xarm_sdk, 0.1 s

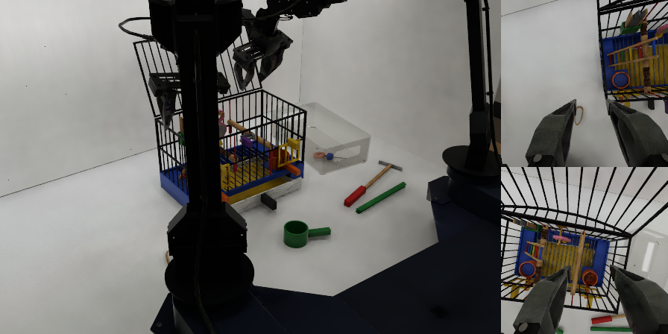R 453 -82 245, 41 1 -91, 21 -97 9, 58. L 360 155 237, 32 13 -94, -6 -98 -16, 44. Camera -485 553 668, 72 -48 -50, -56 -83 0
right.set_servo_cartesian([453.1, -82.2, 244.9, 174.5, -23.7, 14.5])
right.set_gripper_position(719)
left.set_servo_cartesian([360.1, 154.9, 236.5, -170.1, -18.1, -6.7])
left.set_gripper_position(540)

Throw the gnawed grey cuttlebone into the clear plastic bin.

right.set_servo_cartesian([460.9, -44.7, 243.6, 175.1, -27.2, 12.1])
right.set_gripper_position(732)
left.set_servo_cartesian([347.6, 171.6, 226.1, -170.4, -12.0, -7.2])
